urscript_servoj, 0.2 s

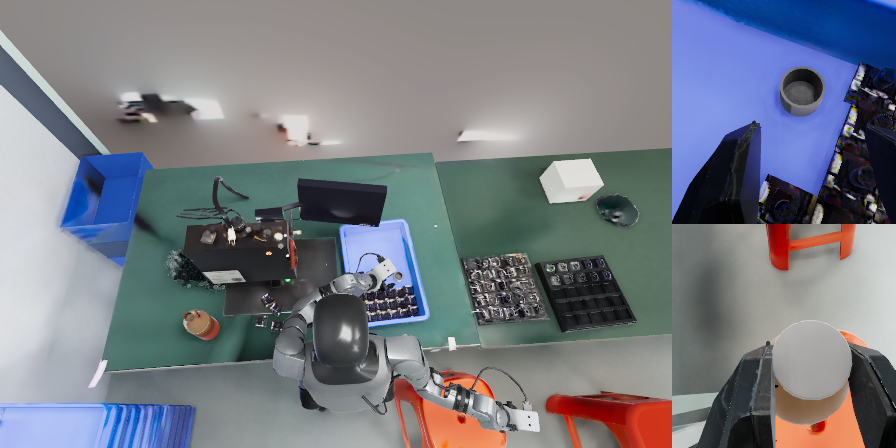R joints 8 -18 -113 16 -4 55 24, -161 -498 11, -5 -69 -72, -99 15 -7, 32. L joints -60 2 -50 11 -44 59 9, 272 -168 67, 31 -68 -66, -90 -44 3, 49. Camera -112 22 1204, 47 -2 -88, -5 -100 -1
servoj([0.1434, -0.3066, -1.9693, 0.2877, -0.0632, 0.9665, 0.4169]) # right
rq_move(152) # right
servoj([-1.0479, 0.0358, -0.8670, 0.1926, -0.7756, 1.0344, 0.1523]) # left
rq_move(98) # left

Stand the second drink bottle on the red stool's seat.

servoj([0.1024, -0.1331, -2.0591, 0.3199, -0.0651, 0.7091, 0.3535]) # right
rq_move(255) # right
servoj([-1.0846, -0.0226, -0.9092, 0.3410, -0.7158, 0.9346, 0.1074]) # left
rq_move(100) # left
